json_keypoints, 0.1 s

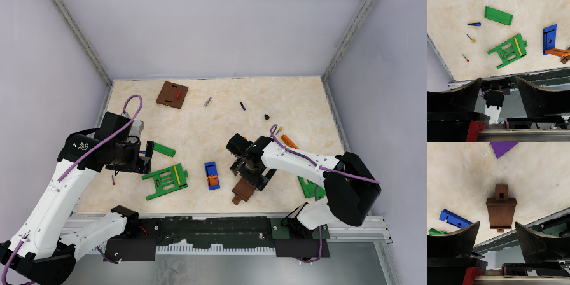R 170 -124 57, 15 -9 -99, -63 -78 -2, 88. L 168 255 205, 39 -5 -92, -14 -99 0, 87. Camera -108 -19 862, 48 3 -88, 0 -100 -3
{"right": {"points": [152.0, -113.6, 174.8, 203.3, -82.2, 57.8, 135.9, -166.0, 55.2]}, "left": {"points": [121.0, 261.1, 315.4, 160.7, 201.8, 205.1, 175.3, 307.9, 205.3]}}

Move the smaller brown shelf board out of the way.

{"right": {"points": [145.1, -116.1, 165.3, 193.2, -87.5, 46.3, 126.5, -171.9, 47.6]}, "left": {"points": [120.9, 261.1, 315.5, 160.6, 201.8, 205.2, 175.2, 307.9, 205.4]}}
